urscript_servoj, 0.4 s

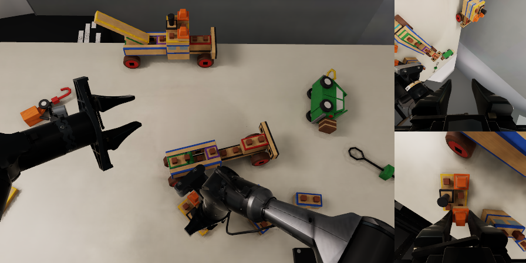R joints 55 102 -60 4 54 11, 177 -42 59, -2 0 -100, 65 -76 -1, 30. L joints 5 70 -58 -71 54 -46, 303 121 329, 54 -78 -32, 67 16 72, 44. Camera 9 5 865, 43 -1 -90, 0 -100 1
servoj([0.9561, 1.7738, -1.0508, 0.0672, 0.9429, 0.1894]) # right
rq_move(177) # right
servoj([0.0933, 1.2197, -1.0044, -1.2467, 0.9400, -0.8038]) # left
rq_move(141) # left

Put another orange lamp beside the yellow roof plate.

servoj([0.9565, 1.7881, -1.0405, 0.0673, 0.9216, 0.1885]) # right
rq_move(208) # right
servoj([0.0933, 1.2196, -1.0024, -1.2467, 0.9400, -0.8038]) # left
rq_move(138) # left
